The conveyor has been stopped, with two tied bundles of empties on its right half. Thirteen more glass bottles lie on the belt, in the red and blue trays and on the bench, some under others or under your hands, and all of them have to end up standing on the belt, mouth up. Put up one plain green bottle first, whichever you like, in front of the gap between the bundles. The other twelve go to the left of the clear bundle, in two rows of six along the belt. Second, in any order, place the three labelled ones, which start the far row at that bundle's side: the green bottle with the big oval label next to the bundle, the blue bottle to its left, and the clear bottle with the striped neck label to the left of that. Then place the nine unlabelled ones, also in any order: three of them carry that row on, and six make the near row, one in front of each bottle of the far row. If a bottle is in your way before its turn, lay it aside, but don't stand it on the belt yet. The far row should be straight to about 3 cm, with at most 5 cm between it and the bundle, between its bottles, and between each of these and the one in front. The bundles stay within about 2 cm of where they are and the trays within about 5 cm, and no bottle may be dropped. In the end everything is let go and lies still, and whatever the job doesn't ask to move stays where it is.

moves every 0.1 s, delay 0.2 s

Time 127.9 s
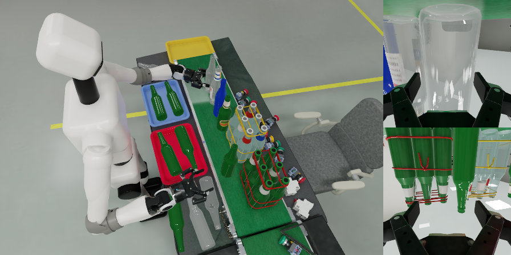C557 R525747347591500540460500591088e414758307 L539767504594501465465500406081e433746495

L494500503
L489501505
L476498510
L466494513
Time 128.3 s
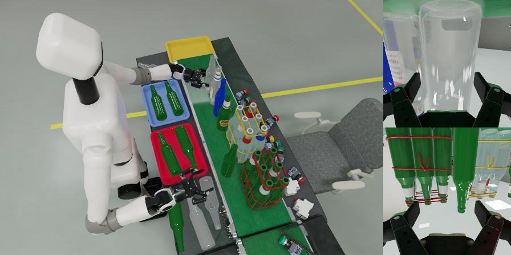C557 R525747347591500540460500591088e414758307 L538766504594500465465500406081e431747495

L462495507503502503500
L464496498504504505500
L468497482508508508500e461495517
L471500470511511512500e465489521
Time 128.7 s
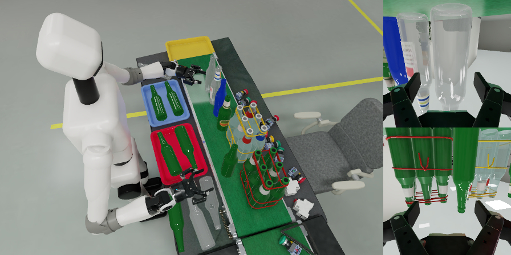C557 R525747347591500540460500591088e414758307 L526764507593503463463501407081e418749499

L474503452516516516500
L477504441518517518500
L480502433519517518500
L482502430519517518500
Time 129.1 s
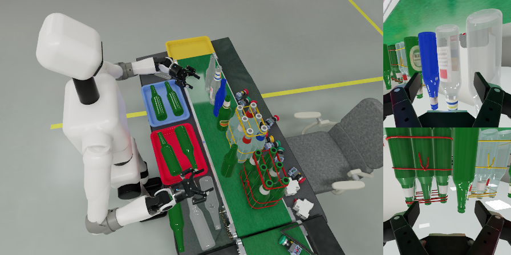C557 R525747347591500540460500591088e414758307 L515764492583528451447508416081e407747505

L483500429519517516500
L484499430520516514500
L485500431519514513500
L485499432518514512500
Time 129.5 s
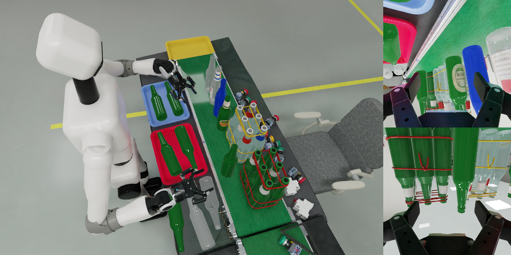C557 R525747347591500540460500591088e414758307 L506766465558562448427513433081e412744507

L487500440516512510500e550491487
L489501448515511509500e555468500
L489505456516509508500
L491507462518509506500
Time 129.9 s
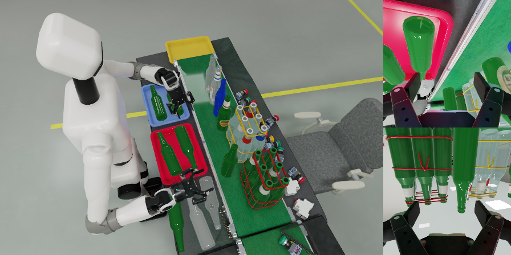C557 R525747347591500540460500591088e414758307 L500768439537583458414513450081e430741502

L492514463517508506500e560452479
L495519467518507506500
L497522476515505504500
L499523483511503503500
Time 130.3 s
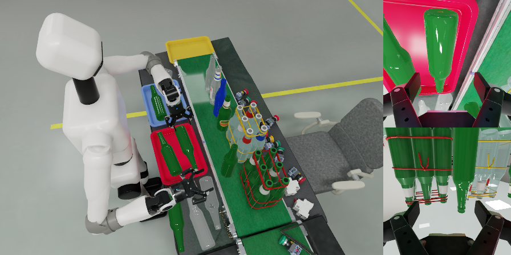C557 R525747347591500540460500591088e414758307 L495773424523594476408513462081e452725497

L500519492507501502500e515490482
L500512496504501501500e511488489
L501505500
hold
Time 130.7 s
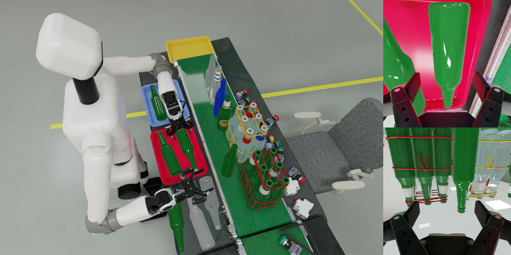C557 R525747347591500540460500591088e414758307 L495782417519597488407514467081e462719487

hold
hold
L501506501
L502512501
L502523501
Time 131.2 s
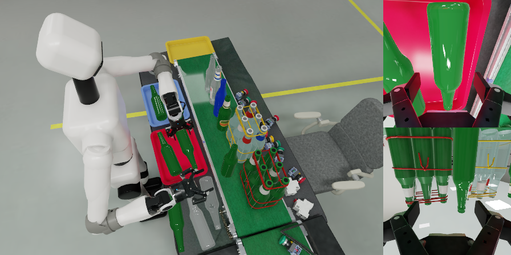C557 R525747347591500540460500591088e414758307 L495782417519598489407514467081e463717486

L502530501e503501493
L501531501e504500493
L504526503
L502520502
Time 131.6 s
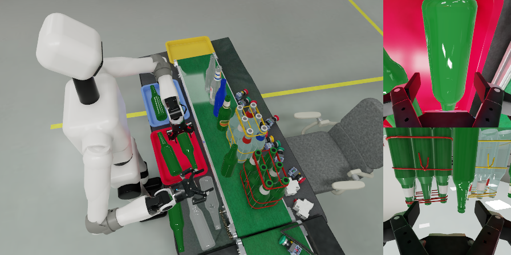C557 R525747347591500540460500591088e414758307 L496792418519598488407514467081e463720484

L499516501
L499508500500500500460
L498503500500500500460
L498501500500500500460e502496499
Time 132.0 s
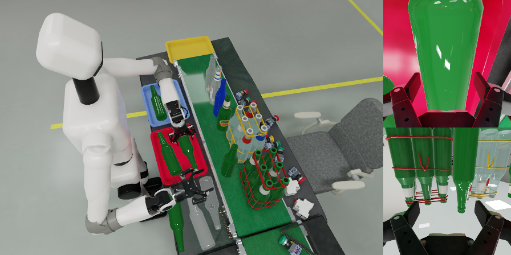C557 R525747347591500540460500591088e414758307 L498798418519597489407515467081e463721482

L499501500500500500460e502496499
L499501500500501501460
L498501500500501501460
hold
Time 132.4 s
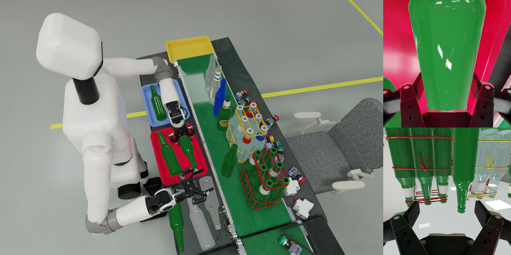C557 R525747347591500540460500591088e414758307 L498799418519597489407515467067e464721482

hold
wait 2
L499495499
L498490499
L502475501498500498490
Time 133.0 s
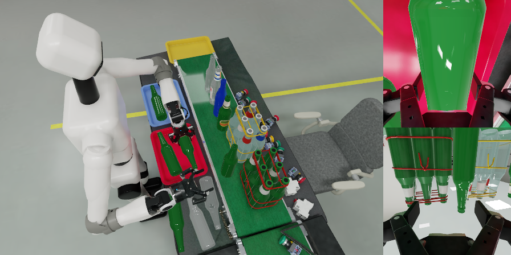C557 R525747347591500540460500591088e414758307 L498799418519597489407515467067e464721482

L507463504496499497490
L513456514489497493490
L515455523484496490490
L517457542480493487490
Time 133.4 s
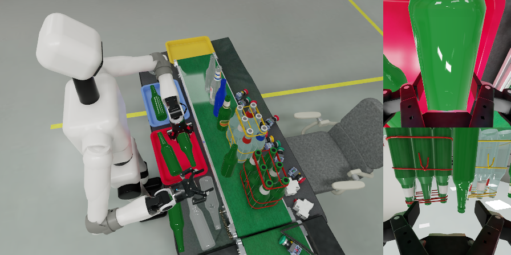C557 R525747347591500540460500591088e414758307 L496790419519597484407513467067e462716488

L520458551476491484490
L520463563475487482490
L518467565474486481490e427502545
L516471567475486481490e432504533
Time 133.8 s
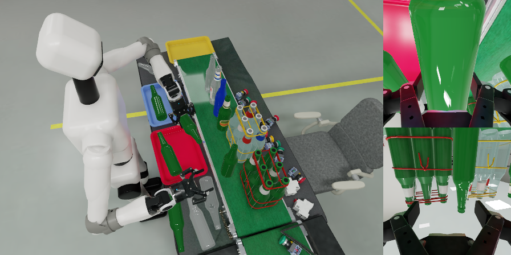C557 R525747347591500540460500591088e414758307 L503773434539582458413518454067e445711509

L515475568477485481490
L513480563479485482490
L512483558480486482490
L509489549483488484490
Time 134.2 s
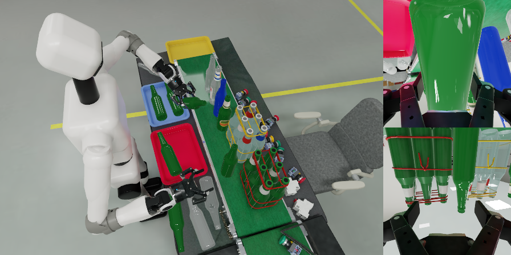C557 R525747347591500540460500591088e414758307 L509763456564552444427518434067e423711522

L508492543486489486490
L507494532489492489490
L506494526491493491490e494514497
L505495516494495493490e495512497
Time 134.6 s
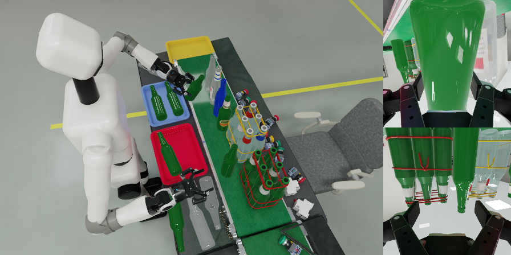C557 R525747347591500540460500591088e414758307 L513758478583519447445512418067e414714524

L503497511496497495490
L502496505498499497490
L503494502
L503494501
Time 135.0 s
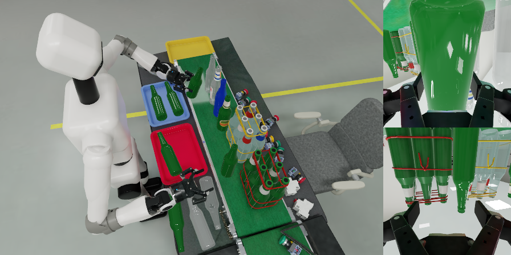C557 R525747347591500540460500591088e414758307 L514758484587509451450509414067e412718523

L502494501
L502494501
L502494501
L502496501
L501497501
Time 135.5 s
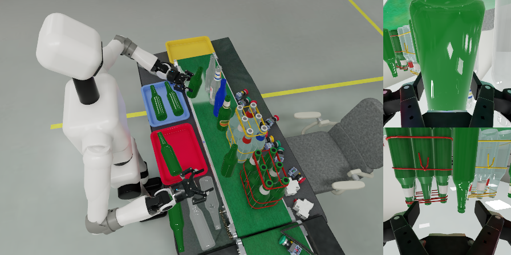C557 R525747347591500540460500591088e414758307 L514757484587508451450509414067e412718523

L501498501
hold
hold
hold
